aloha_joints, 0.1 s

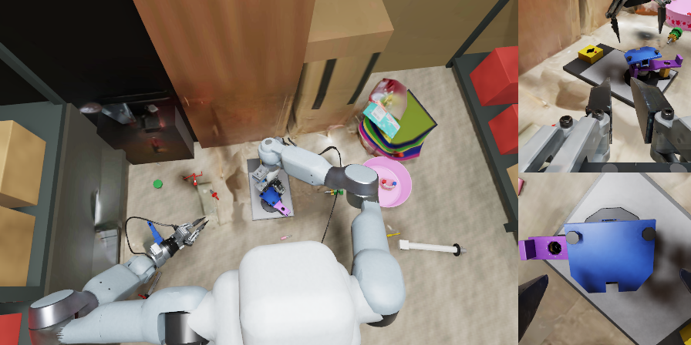R joints -2 77 -62 58 -11 -3 -77, 439 -36 142, -23 0 -97, 71 68 -16, 101. L joints 58 -11 42 -93 -48 -47 13, 316 244 254, 58 -75 -31, -79 -61 0, 17. Camera 51 38 1493, 34 -2 -94, -11 -99 -1
[1.008, -0.195, 0.729, -1.617, -0.843, -0.813, 0.219, 0.17, -0.037, 1.342, -1.073, 1.019, -0.187, -0.053, -1.345, 1.00]

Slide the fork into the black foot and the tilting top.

[1.145, -0.228, 0.575, -1.570, -0.844, -0.813, 0.263, 0.17, 0.002, 1.340, -1.147, 1.020, -0.120, -0.062, -1.308, 1.00]
